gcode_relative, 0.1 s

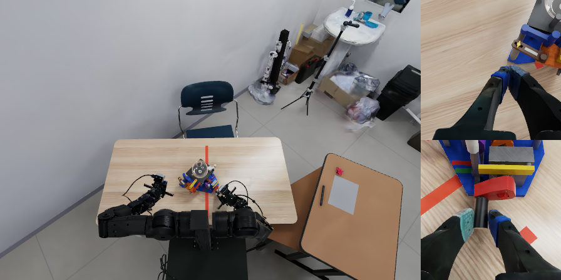R 264 -71 33, 54 61 -58, 75 -66 -1, 13. L 270 220 208, 72 -27 -64, -35 -94 0, 0. Camera -172 -30 1359, 53 0 -85, -1 -100 -1

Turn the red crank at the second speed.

T1 G91 G1 X-0.9 Y0.5 Z3.8 A0.0 B0.0 C0.0 S9.9
